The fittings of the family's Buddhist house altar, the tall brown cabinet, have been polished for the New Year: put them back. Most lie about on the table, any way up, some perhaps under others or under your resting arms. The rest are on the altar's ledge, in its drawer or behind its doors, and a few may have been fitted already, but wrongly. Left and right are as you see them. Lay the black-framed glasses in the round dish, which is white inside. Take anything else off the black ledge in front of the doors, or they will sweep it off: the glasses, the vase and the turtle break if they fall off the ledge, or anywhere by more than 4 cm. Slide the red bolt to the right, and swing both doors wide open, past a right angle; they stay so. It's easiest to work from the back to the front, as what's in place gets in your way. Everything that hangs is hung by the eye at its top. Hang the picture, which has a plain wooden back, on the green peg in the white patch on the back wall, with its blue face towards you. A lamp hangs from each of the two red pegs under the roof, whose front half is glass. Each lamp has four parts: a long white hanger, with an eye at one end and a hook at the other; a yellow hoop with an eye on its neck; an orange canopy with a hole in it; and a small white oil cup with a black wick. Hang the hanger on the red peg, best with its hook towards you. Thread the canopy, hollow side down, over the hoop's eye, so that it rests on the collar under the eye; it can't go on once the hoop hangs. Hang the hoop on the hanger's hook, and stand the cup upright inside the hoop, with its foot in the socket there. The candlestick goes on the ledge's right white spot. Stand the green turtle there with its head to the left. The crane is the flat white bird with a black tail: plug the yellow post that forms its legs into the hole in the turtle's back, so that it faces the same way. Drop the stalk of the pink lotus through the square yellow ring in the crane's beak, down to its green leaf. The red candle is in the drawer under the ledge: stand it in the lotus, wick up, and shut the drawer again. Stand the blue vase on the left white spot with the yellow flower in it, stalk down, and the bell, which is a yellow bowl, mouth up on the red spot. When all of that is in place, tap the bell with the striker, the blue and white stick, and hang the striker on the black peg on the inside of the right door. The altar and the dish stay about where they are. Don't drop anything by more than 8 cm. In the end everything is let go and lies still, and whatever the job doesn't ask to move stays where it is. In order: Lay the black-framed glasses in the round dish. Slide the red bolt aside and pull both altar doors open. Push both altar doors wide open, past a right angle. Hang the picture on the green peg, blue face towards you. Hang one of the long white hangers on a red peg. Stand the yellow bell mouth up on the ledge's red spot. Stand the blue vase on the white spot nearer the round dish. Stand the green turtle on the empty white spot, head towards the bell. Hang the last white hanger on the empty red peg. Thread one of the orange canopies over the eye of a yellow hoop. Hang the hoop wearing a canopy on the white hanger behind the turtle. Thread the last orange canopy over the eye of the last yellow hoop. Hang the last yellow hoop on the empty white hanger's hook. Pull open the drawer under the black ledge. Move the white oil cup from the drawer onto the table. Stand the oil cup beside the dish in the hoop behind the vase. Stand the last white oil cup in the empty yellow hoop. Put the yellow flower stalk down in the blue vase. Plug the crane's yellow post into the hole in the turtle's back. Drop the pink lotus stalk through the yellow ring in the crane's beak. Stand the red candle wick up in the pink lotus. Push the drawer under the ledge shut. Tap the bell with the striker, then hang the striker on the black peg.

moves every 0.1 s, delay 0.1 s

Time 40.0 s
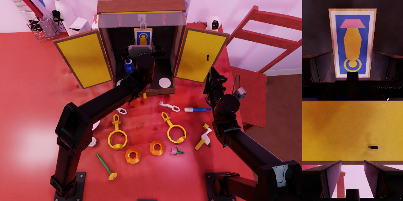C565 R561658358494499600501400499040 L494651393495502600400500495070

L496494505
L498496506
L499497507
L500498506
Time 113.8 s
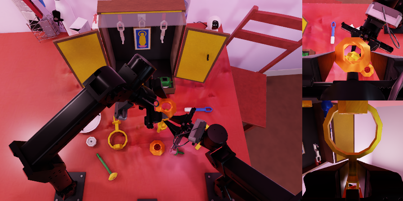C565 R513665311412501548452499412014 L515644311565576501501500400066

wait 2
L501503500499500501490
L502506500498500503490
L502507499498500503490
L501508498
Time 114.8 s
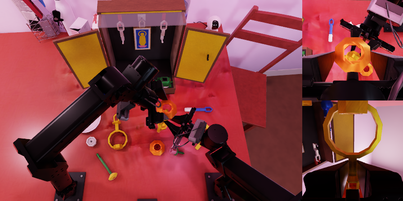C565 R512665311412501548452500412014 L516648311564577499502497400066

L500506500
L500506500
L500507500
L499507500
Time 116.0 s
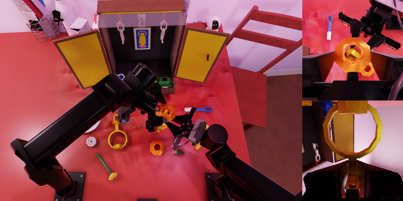C565 R513665311412501548452500412014 L515655311564577499502497400066

L500506500
L500506500
L500507500
L499507500
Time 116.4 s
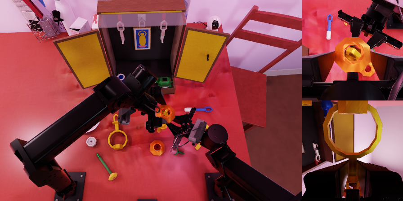C565 R513665311412501548452500412014 L515657311564577499502497400066

L500507500
L500507500
L500506500
L499503500
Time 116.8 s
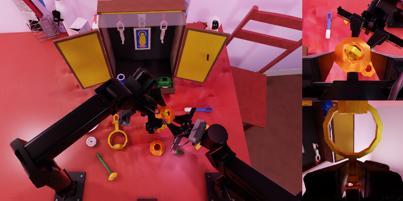C565 R513665311412501548452500412014 L515659311564577499502497400066

hold
hold
hold
hold
L500501500500500501516
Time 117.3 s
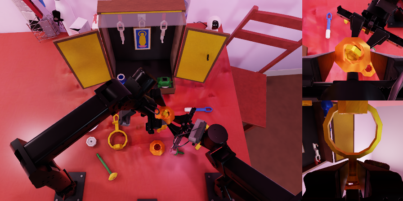C565 R513665311412501548452500412014 L515660311564577499502497400066

L500500500500500501516
L500500500500501501514
hold
L499502499
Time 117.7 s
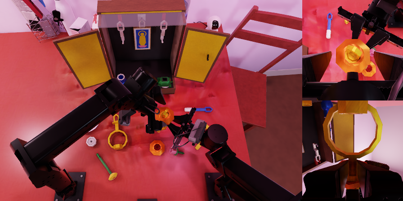C565 R513665311412501548452499412014 L515660311564577499502498400081

hold
hold
L491492499
L482482499
L471476504505501500500
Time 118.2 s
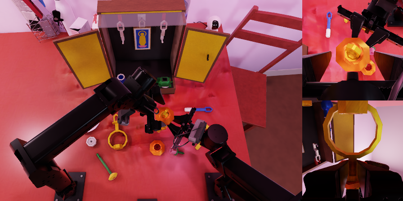C565 R513665311412501548452499412014 L514658311563578499502497400081

L465478508509503501500
R500497513499505500490 L456488516519506503500
R500494526498510499490 L449496523527508505500
R501491546497518499490 L445500525531510508500
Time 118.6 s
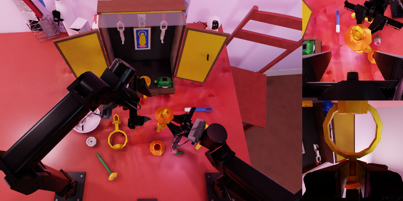C565 R512665313413502550450499413014 L499651315563577509498513401081

R502491558496523498490 L445501524533511510500
R504493564496527498490 L444503519532511514500
R504494564496528498490 L443503517532510516500
R505496564497529499490 L442505514531510519500
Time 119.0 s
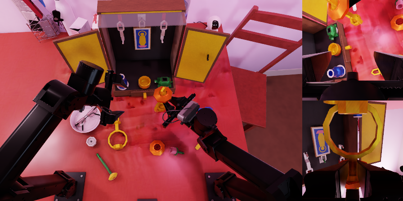C565 R512662334430507571428498430014 L478651322555577532483548414081

R506496563498530499490 L441506511530510521500
R507497563500532499490 L441507507528510525500
R508498563501534500490 L441508504527509527500
R508501562502535501490 L441510500525509530500
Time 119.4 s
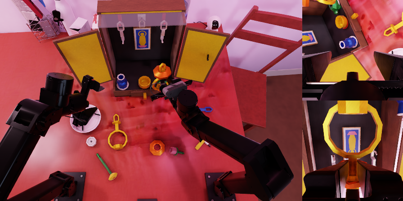C565 R512661358461509592408500461014 L455654325539575553459566437081

R508502561503537501490 L441510497523508532500
R506502550504530502490 L442512494520507535500
R505502538504523502490 L443513491518507537500
R504501520503513502490 L453511491513506532500
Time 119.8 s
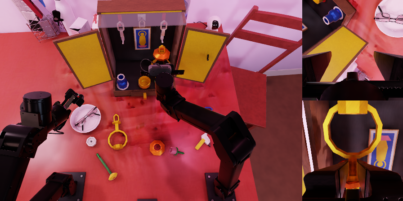C565 R513662379500505600400500500014 L433660322516570569430558458081

R503500507502506501490 L464507493510504527500
R502499501 L481502498506503516500
L492498501503501508500
L498496502502501502500
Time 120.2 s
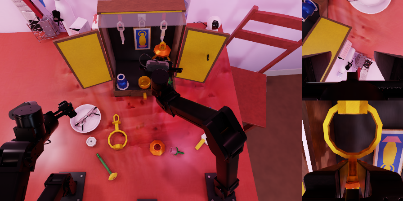C565 R514662383507503600400499507014 L421663319500566575415539466081

L498497501
L499497501
L500496501
L500496501
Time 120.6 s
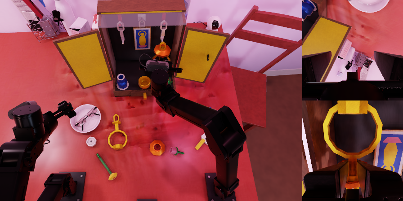C565 R514662383508503600400499508014 L421663319500566575414539466081

L500497501
L500497501
L500496501
L500496501
L500497501
L500497501
L500496501
L500496502
L500497501
L500496501
L500496501
L500496501
L500496501
L500496501
L500497501
L500497501
L500498501
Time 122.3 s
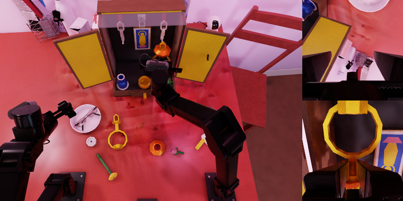C565 R514662383508503600400499508014 L421663319500566575414539466081

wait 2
R500500503
R500500506500499500490
R501500507
R501501508500499499490
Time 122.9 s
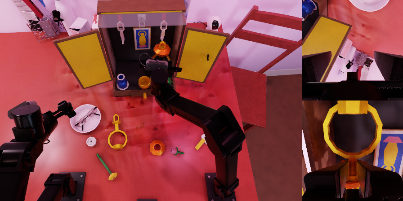C565 R514662384508502600400499508014 L421663319500565576414539467081

R500502508
R499503507
R500503507500498499490
R500503508
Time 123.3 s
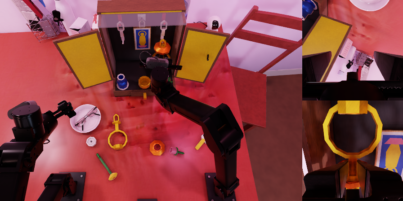C565 R514662386508502600400499508014 L421663319500565576414539467081

R500503507
R499503507
R498504507
R499504506
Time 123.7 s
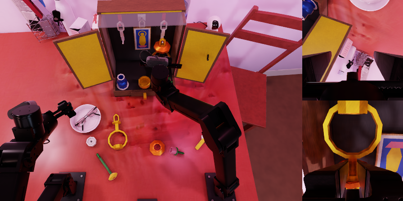C565 R514663389507502600400500507014 L421663319500565576414539467081

R500505504
R500506503
R500506502
R500507502
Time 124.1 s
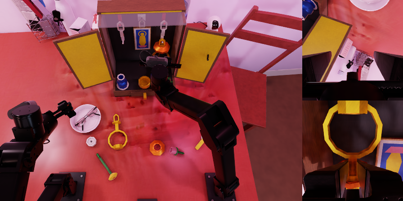C565 R514665390507502600400500507014 L421663319500565576414539467081

R500508502
R500509501
R500511501
R501514501
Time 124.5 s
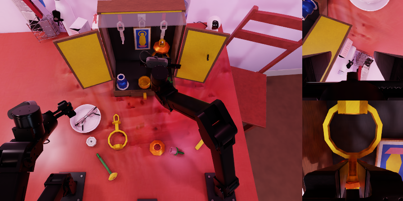C565 R514666391507500600400498507014 L421663319500565576414539467081

R501516501
R501515500497500498490
R501515500497500498490
R501515500496500497490
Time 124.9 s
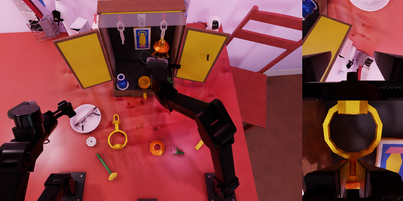C565 R513666391507498600400497507014 L421663319500565576414539467081

R500515500496499497490
R500515499495499497490
R501515499496500497490
R501516500496500497490
R501515500495500497490
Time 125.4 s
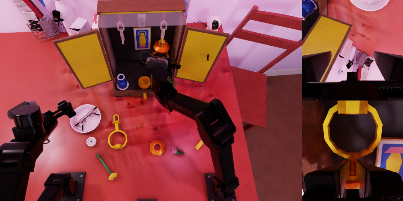C565 R513666391507497600400497507014 L421663319500565576414539467081

R500515500495499497490
R500516500495499497490
R500500500500500500490
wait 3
R500502500500500500516
R500502500500500500516
R500502500499500499513
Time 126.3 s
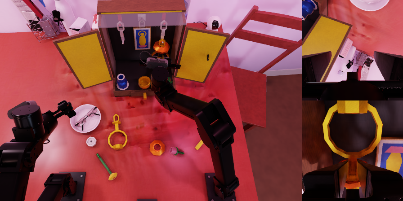C565 R513665391507496600400496507021 L421663319500565576414539467081

R500505500
R499506500
R500505500
R500505500
R499506487 L510509500494504499460
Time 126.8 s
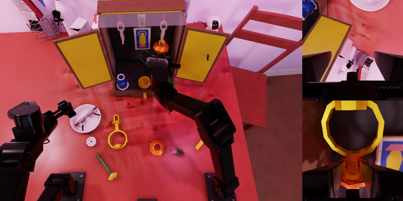C565 R513665391507496600400496507028 L421663319500565576414539467081

R497506474 L521518499488507498460
R495509465495497495540 L534533498479511497468
R493512462492494491540 L541542496474512498488
R492521463485488483540 L545546494472512500500
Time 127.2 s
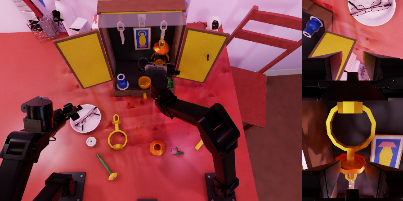C565 R512666381505498600400499505052 L430670320509577563411535470038

R490531463480482477526 L545545493472511502500
R489537460477477476514 L543543491474510505500
R489540455476475476500 L543543489475509507500
R491540449477474479500 L541544488477509510500
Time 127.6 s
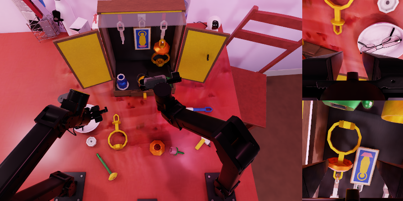C565 R509672369488517598403519485087 L446685318514593535406524475036

R493541444477473481500 L539544489478509512500
R497539442478474484500 L530537492482507512500
R499537440478474486500 L522530496486505510500
R502535439479475488500 L509516497493502507500
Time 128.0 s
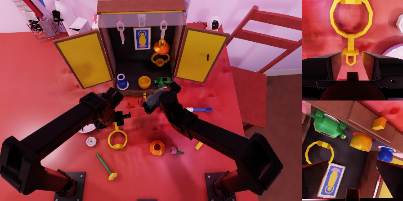C565 R507684347463548579422530445087 L464703315505600505401505485036

R503533438480475490500 L500507496497500504500
R505531437481476492500 L496501497499499503500
R507529436481476494500 L495501497499499503500
R509527435481476495500 L495501497498499503500
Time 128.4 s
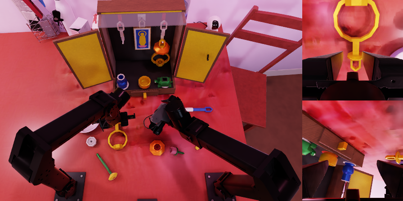C565 R508692329451566557442524422087 L466705315502600501401502486036

R510525435481475496500 L496502497498499502500
R512525435483474497500 L496502497
R513525435484472499500 L496503497498499502500
R512524448489474500500 L496503496498499502500
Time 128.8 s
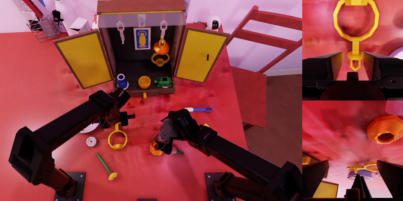C565 R511700307441577526469509405087 L466705316502600501401502486036

R510523460494476501500 L496502496498499502500
R506515477497485501500 L496503496498499503500
R503507487497493501500 L496503496498499503500
R501502492498498501500 L496503496498499502500
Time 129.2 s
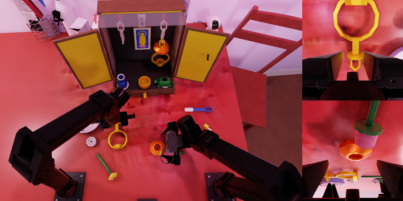C565 R514707294437578503497501400087 L466705316502600501401502486036

R502502493497499500500 L496502496
R502502493497499500500 L496502496
R502502493497499500500 L496502496498499502500
R502502493497499500500 L496503496498499502500
R502502493496499500500 L496503496498499502500
R502502493496499500500 L496502496498499502500
R502501493497500500500 L496503496498499503500
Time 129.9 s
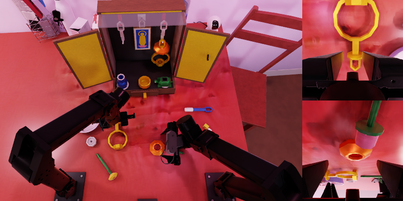C565 R514707294437577503498502400087 L466705316502600501401502486036

R502501493497500500500 L496503496498499503500
R502501493497500500500 L496502496498500502500
R503502493497499500500 L496502496
R503502493497499500500 L496502496
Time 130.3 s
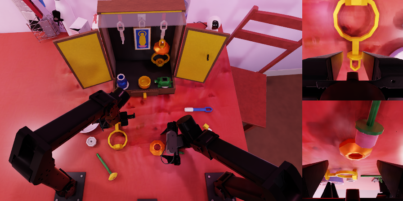C565 R513707294436577503498502400087 L466705316502600501401502486036

R503502493496499499500 L496502496498499502500
R502502493496500500500 L496503496498499502500
R502502493496500500500 L496503496498499502500
R502502493497500500500 L496503496498500502500
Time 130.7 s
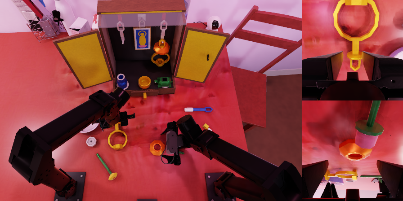C565 R514707294436577503498502400087 L466705316502600501401502486036

R502502493497500500500 L496503496498500503500
R502502493497499500500 L496503496498500503500
R503503493496499499500 L495503496498499502500
R503503493496500499500 L496502496
R503502493496500500500 L496502496498499502500
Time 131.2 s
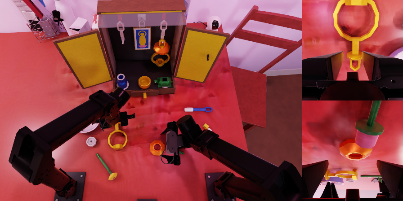C565 R514707294436577503498502400087 L465705316502600501401502486036

R502501493497500500500 L496503496498500503500
R502501493497500500500 L496503496498500503500
R502502493497500500500 L496503496498500502500
R503503493497500500500 L496502496
R503503493497499500500 L496502496
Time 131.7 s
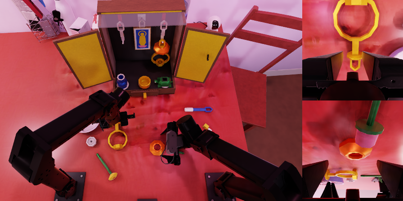C565 R513707294436577503498502400087 L465705316502600501401502486036

R503502493496499499500 L496502496498499502500
R502502493496499499500 L496503496498499502500
R502502493496500500500 L496503496498500502500
R502502493497500500500 L496502496498500502500
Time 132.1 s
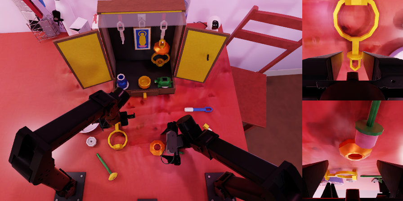C565 R514707294437577503498502400087 L465705316502600501401502486036

R502502493497500500500 L496502496498500503500
R498512492497500500500 L495514495498499503500
R493522491497500500500 L495525495
R493524492497500499500 L495528495
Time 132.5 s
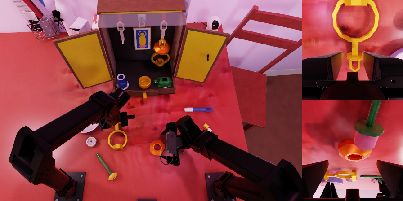C565 R512709293436577502498501400087 L465707315502600501401502486036

R494519495 L496524496
R498511496 L496514497
R501506495 L496507497
R503504494 L496504497
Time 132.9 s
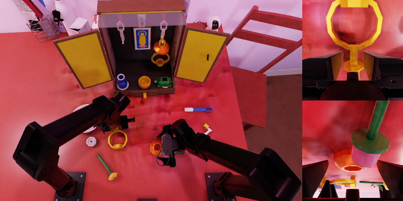C565 R510715293436577502498502400087 L465714315502600501401502486036

R504504493497500499500 L496504496
R504504493497500499460 L495503496498500502465
R504504494497500499460 L495503495498500502465
R504504494497500499460 L495504495498499502479
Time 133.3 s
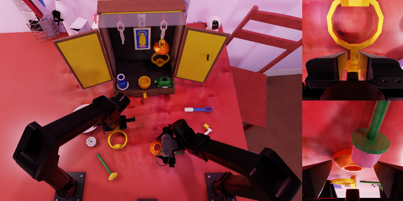C565 R509715293436577503498502400070 L465714315502600501401502486018

R504504494497500499460 L496504495498499502487
R504504494497500499460 L496503495498500502487
R504504494497500499460 L496503495498500502487
R504486494497500499490 L496486495498500502490
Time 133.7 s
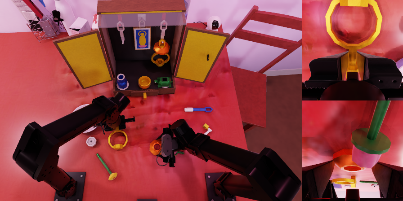C565 R509715293436576503498502400066 L465714315502600501401502485014

R504468494497500499490 L496468495498499502490
R500472498 L496474495498499502490
R499487499 L495491494498500503490
R501499497 L494503493497500504490
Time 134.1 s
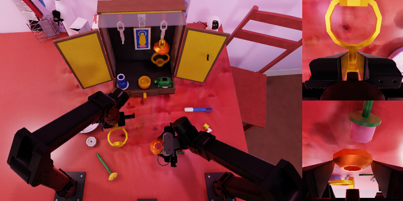C565 R510707292436577502498501400066 L466705316503600503401504486014

R499497499 L496503495497500503490
R498497500 L496503495498500503490
R498497500 L496502495498500502490
R498497500 L496502496
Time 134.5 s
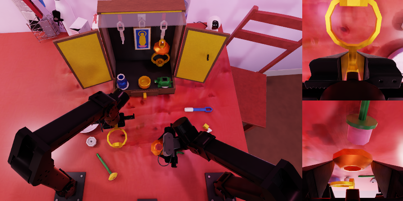C565 R511708291437578501498499400066 L465706315502600501401502486014

R498497500 L496502496
R498497500 L496502496498499502490
R498497500 L496502496498499502490
R498497500 L496502496498499502490
R499497500 L496502496
R499498500 L496502496498500502490
R499498500 L497502496
R499498500 L497502497
R499498500 L498502498
L498501498
L498501498
L498501498
L498501499
L498501499
